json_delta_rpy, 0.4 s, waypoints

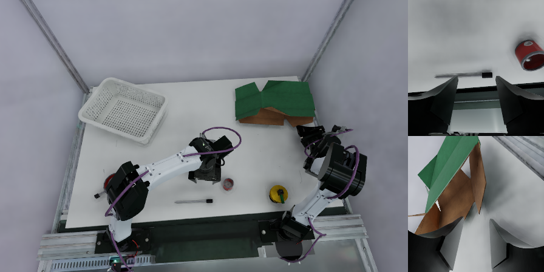R 410 -463 57, 95 -15 -26, -30 -60 -74, 45. L 199 -7 76, 16 -1 -99, -12 -99 -1, 67. Camera -85 13 959, 48 -3 -88, -6 -100 0

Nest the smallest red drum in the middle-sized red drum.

{"right": {"position": {"x": 0.2, "y": 0.0, "z": 0.3}, "rotation": {"roll": 0.1, "pitch": 0.0, "yaw": 0.0}}, "left": {"position": {"x": -2.1, "y": -97.1, "z": 2.2}, "rotation": {"roll": -1.1, "pitch": -0.7, "yaw": 17.4}, "grip": 0.71}}
